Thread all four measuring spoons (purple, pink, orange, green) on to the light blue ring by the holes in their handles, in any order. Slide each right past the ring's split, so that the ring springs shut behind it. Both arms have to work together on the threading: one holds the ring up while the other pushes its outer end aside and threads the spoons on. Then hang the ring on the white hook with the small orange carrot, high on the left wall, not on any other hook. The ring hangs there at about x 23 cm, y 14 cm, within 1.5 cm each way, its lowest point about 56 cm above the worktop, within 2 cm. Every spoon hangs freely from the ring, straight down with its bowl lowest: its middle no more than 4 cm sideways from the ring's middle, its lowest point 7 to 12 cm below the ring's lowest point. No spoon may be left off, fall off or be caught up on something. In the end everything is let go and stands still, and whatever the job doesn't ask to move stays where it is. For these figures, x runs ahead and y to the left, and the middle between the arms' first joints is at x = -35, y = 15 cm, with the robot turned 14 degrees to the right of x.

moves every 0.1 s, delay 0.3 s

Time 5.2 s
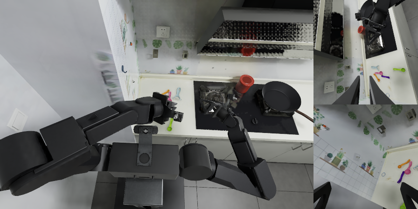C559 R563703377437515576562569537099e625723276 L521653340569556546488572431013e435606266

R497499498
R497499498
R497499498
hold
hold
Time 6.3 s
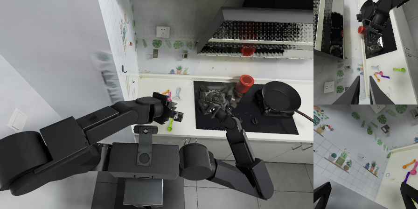C559 R562703377436514576561570538099e624726276 L521653340569556546488572431013e435606266

R514527521498508500462e496511504
R513524518496506502478e496511504
R512522519497507502493
R511527522497508499500
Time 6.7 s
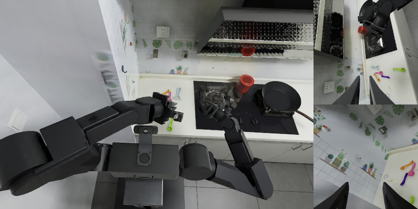C559 R562707379439514578562569536041e624726277 L521653340569556546488572431013e435606266

R511534524495507500500
R509535524494506499500
R507536523494506499500
R504535522494505498500
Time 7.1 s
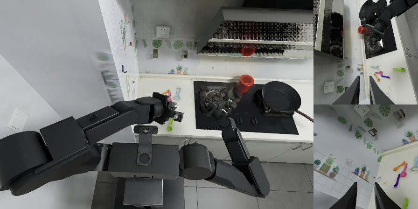C559 R565716386446516582564571529024e623730279 L521653340569556546488572431013e435606266

R504524515496503499500
R502523515496502498500
R500529518496503497500
R495535521494502497500
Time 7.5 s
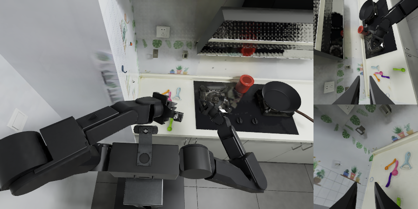C559 R565730394450522584567572520024e623732286 L521653340569556546488572431013e435606266

R499525514495502499500
R497523514496502498500
R494528516496501496500
R487533519495500496500
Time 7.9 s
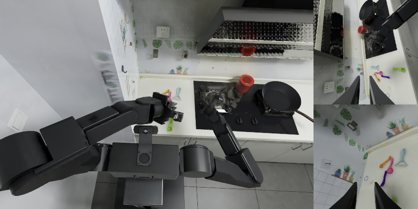C559 R563738400452527584569570516024e622735292 L521653340569556546488572431013e435606266

R496523513496501497500
R492522512496500497500
R489526514496499494500
R481531517495498495500
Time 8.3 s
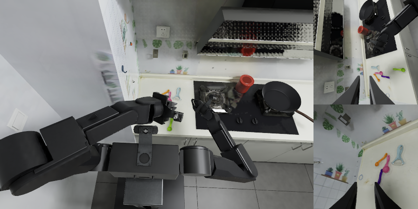C559 R558748406453533582572568513024e619740300 L521653340569556546488572431013e435606266

R491522511496500497500
R490521511496499496500
R485524512496498493500
R477527516496497494500
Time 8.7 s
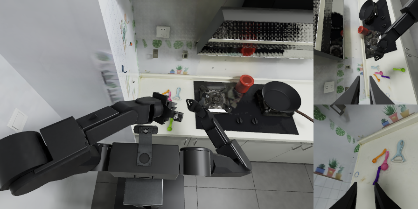C559 R552755410453539579575564513024e616743307 L521653340569556546488572431013e435606266

R486520510497498497500
R489521510497498495500
R484524511497497492500
R474525514497496493500
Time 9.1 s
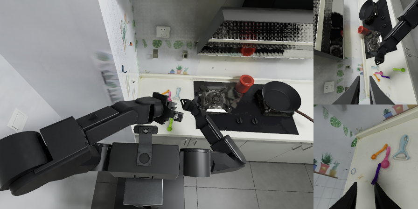C559 R544762414452545576579560514024e611747316 L521653340569556546488572431013e435606266

R483518509498498496500
R486519509498498494500
R483522510498497491500
R472523512498495492500
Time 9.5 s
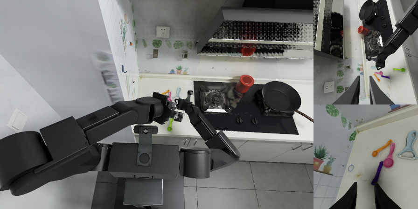C559 R535769418451550572582554518024e606749324 L521653340569556546488572431013e435606266

R481517508498497495500
R485519508498498493500
R481520511500496491500
R470521512499494491500
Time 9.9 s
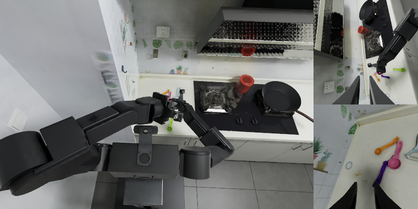C559 R525774421452555568585547523024e600751332 L521653340569556546488572431013e435606266

R482515508499497493500
R484515507499497493500
R482519509500496490500
R470520511501495490500
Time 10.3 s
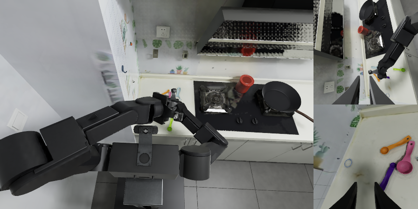C559 R514780425452560564588538530024e592751342 L521653340569556546488572431013e435606266

R481514507500497494500
R484515506500497492500
R482518509502496489500
R472517510502494489500
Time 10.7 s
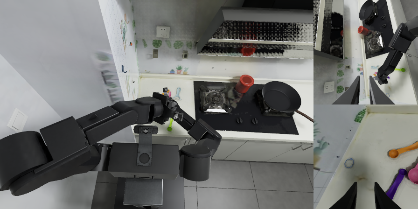C559 R505784427454563563589529536024e585751348 L521653340569556546488572431013e435606266

R469516509502494489500
R473519511502494488500
R480519510502496490500
R485520510501498492500
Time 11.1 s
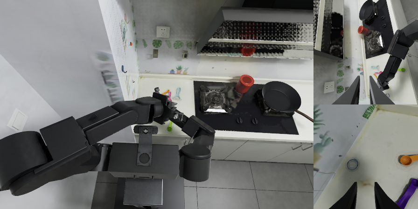C559 R492788430458567561588514545024e575750356 L521653340569556546488572431013e435606266

R489522508500498493500
R491521509501499494500
R497515507501500496500
R501515506500501497500
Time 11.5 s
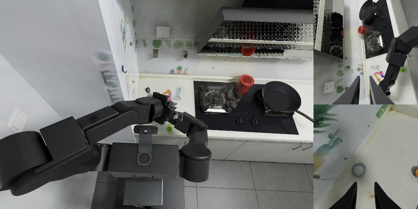C559 R483794433461570560586504551024e565749362 L521653340569556546488572431013e435606266

R503515506500502497500
R502515505
R500513504
R502513504
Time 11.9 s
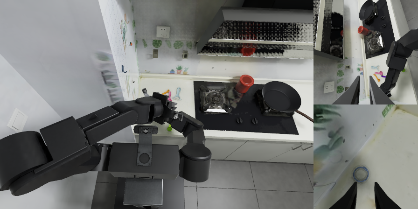C559 R480798435462570560585502552024e560749363 L521653340569556546488572431013e435606266

R504512503
R504511502
R503512502
R502512502
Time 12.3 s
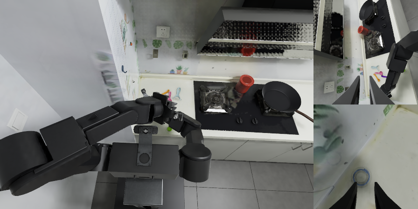C559 R478800436462570560586501552024e557749364 L521653340569556546488572431013e435606266

R504510501
R505508500
R506508500
R506507500
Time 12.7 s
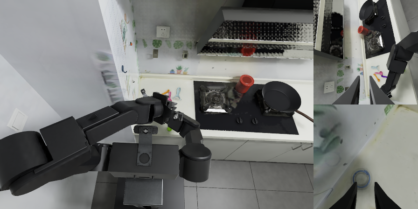C559 R477802437462570561586501552024e556749364 L521653340569556546488572431013e435606266

R506507500
R505505501
R504504501
R503502500
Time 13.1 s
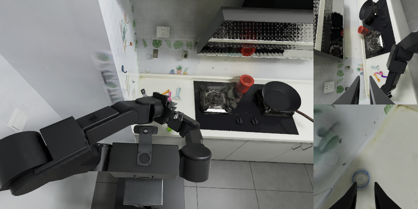C559 R478802437463570561586501551024e556749364 L521653340569556546488572431013e435606266

hold
hold
R500503502
R499506503
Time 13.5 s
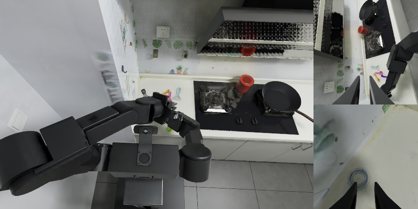C559 R478803437464571561586500551024e556749364 L521653340569556546488572431013e435606266

R497514505499502500500
R492518506
R490519505499502500500
R494518506499503500500
R497516504
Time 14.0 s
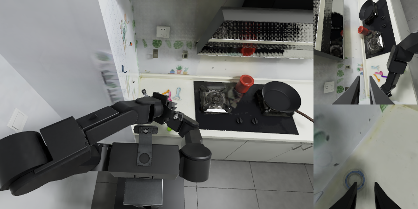C559 R478806439464570562586499551024e554749364 L521653340569556546488572431013e435606266

R498514502
R498511501
R497510500
R497506499
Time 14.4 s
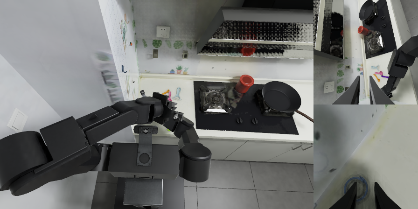C559 R476812441465570563587499549024e548750365 L521653340569556546488572431013e435606266

R497506498
R497507498
R497508497
R497507497
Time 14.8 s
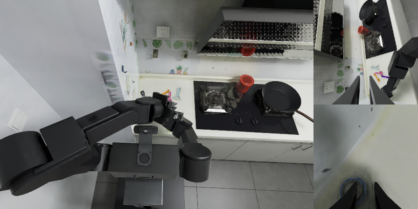C559 R477814442466570563587498549024e545750365 L521653340569556546488572431013e435606266

R496507497
R496505497
R497505496
R498504496
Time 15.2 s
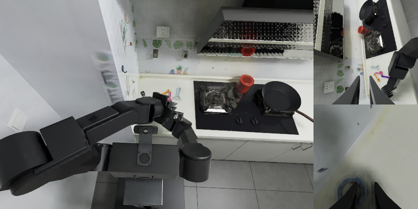C559 R477816442466570563587498549024e545750365 L521653340569556546488572431013e435606266

R498504496
R498504496
R498504496
R498504496
R498504496
R498504496
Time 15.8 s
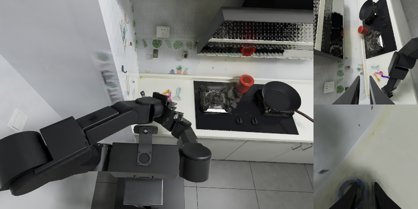C559 R476816443466569563587499549024e544750365 L521653340569556546488572431013e435606266

R499503497
R499503497
R499503497
R499503497
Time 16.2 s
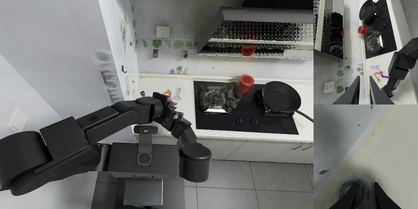C559 R476816443466570563588500548024e544750365 L521653340569556546488572431013e435606266

R499503497
R499503497
R499503497
R499503497
R499503497
R499503497
R499503497499501500476
R499503497499501500476
R502502498500500500489
R503501499
R504501499
R504501499
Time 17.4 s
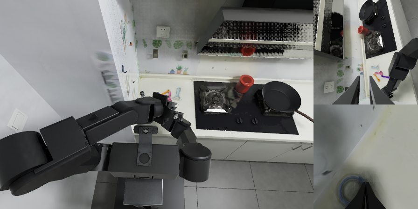C559 R475816442466570563588500548001e543750365 L521653340569556546488572431013e435606266

R504502499
R504501500
R504502500
R504501500
R503501500
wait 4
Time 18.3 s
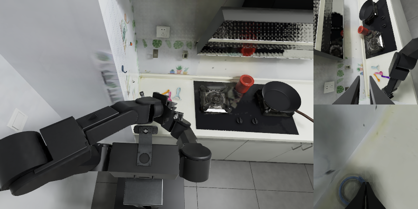C559 R474816442465570563588501548001e543750365 L521653340569556546488572431013e435606266

R501498500
R502496500
R503490501
R505485502
R505485505
R501486508
R498487508
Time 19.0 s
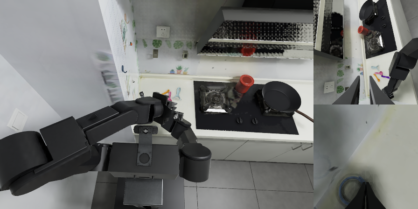C559 R475816440465571561588501548001e544751364 L521653340569556546488572431013e435606266

R499487508
R498487508
R499488509
R500490508
R501495505
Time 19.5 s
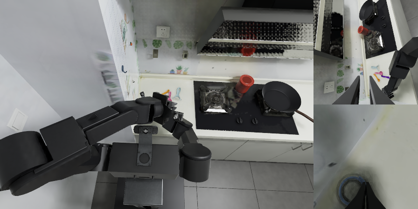C559 R475815439465572561588501548001e546751364 L521653340569556546488572431013e435606266

R500495504
R501496504
R500496503
R501498502
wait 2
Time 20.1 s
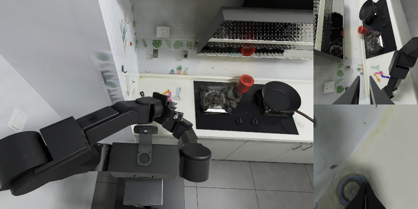C559 R475814440465571561588501548001e546751364 L521653340569556546488572431013e435606266

hold
hold
R503487500
R506475500
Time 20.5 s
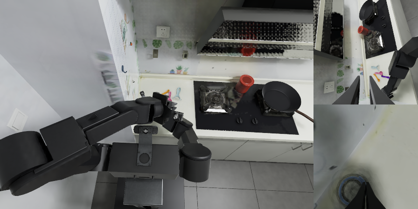C559 R475814440465571561588501548001e547750364 L521653340569556546488572431013e435606266

R508462504504498504500
R508456506507496507500
R508458507509494510500
R507461507511493512500
R508463508510494513500
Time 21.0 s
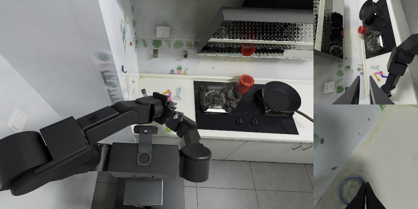C559 R479805441464569563587501549001e553749364 L521653340569556546488572431013e435606266

R508464508510493514500
R510464508511494514500
R513464508511495513500
R513463506511494513500
